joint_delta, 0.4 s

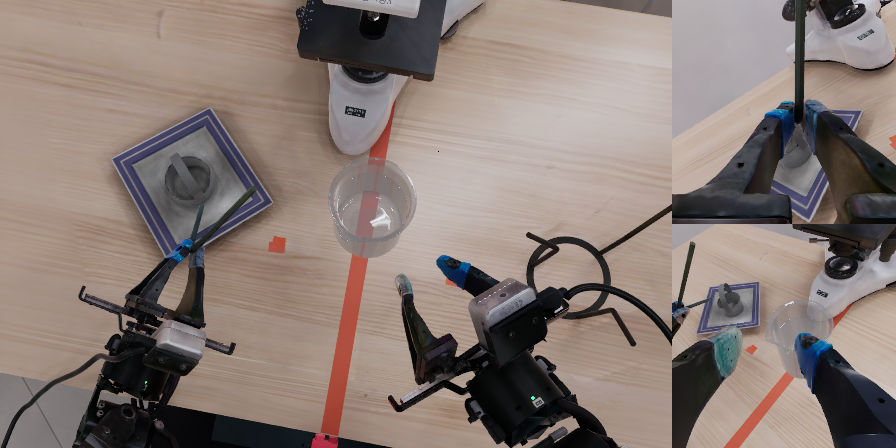R joints -29 32 -8 120 27 17 -14, 243 -61 232, 70 63 -33, 63 -77 -14, 35. L joints 20 -23 21 66 -2 26 -49, 251 168 126, 98 -19 4, -14 -85 -50, 5. Camera 130 -3 815, 24 4 -97, 17 -99 0

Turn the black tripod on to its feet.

R420494543404417500708501 L540465447540574510596495
